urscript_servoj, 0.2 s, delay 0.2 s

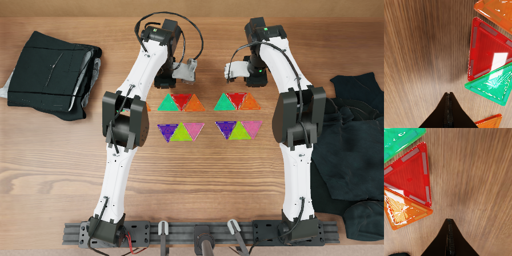R joints 9 145 129 -74 0 -82, 480 -177 31, -2 -1 -100, 100 2 -2, 3. L joints -17 151 139 -79 0 73, 479 108 30, -1 0 -100, -100 -1 1, 3. Camera 26 28 899, 32 0 -95, -1 -100 0
servoj([0.1631, 2.5385, 2.2468, -1.2963, -0.0058, -1.4398]) # right
rq_move(247) # right
servoj([-0.3008, 2.6343, 2.4221, -1.3756, -0.0045, 1.2705]) # left
rq_move(245) # left

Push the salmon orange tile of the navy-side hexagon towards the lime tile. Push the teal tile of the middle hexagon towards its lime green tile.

servoj([0.1525, 2.5335, 2.1842, -1.2354, -0.0064, -1.4504]) # right
rq_move(249) # right
servoj([-0.2983, 2.6259, 2.3549, -1.3144, -0.0070, 1.2710]) # left
rq_move(247) # left
